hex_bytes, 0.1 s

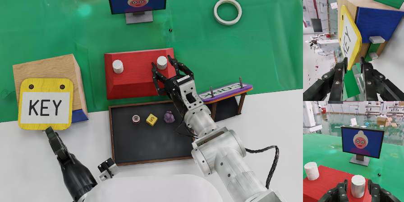R 32 1226 442, -38 47 80, 90 0 43, 47. L -278 1165 209, -53 38 76, 22 93 -31, 27. Camera 1314, 0 97 26, 100 0 0

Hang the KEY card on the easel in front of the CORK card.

80080080080080080097F7FB80887D800800800C80
